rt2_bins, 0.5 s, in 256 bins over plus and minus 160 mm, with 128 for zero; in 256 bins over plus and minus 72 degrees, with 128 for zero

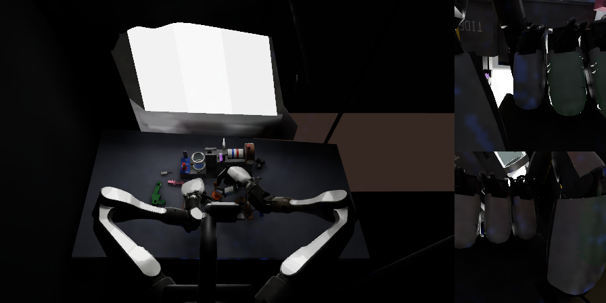R 406 21 91, -17 96 -21, -98 -18 -6, 7, tips 30 89 67, 32 55 71, 19 75 5, 35 73 -7, 50 72 -24. L 384 67 32, 35 -69 -63, 88 47 -2, 23, tips 38 -103 66, 38 -54 68, 19 -76 8, 34 -74 -5, 46 -74 -24. Camera -130 -3 1137, 57 -1 -82, 0 -100 2

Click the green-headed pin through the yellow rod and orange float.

0 128 128 128 128 128 128 255 128 128 128 128 128 128 128 128 128 128 128 128 128 128 128 128 129 124 128 128 128 176 128 128 128 128 128 128 128 128 128 128 128 128 128 128 128
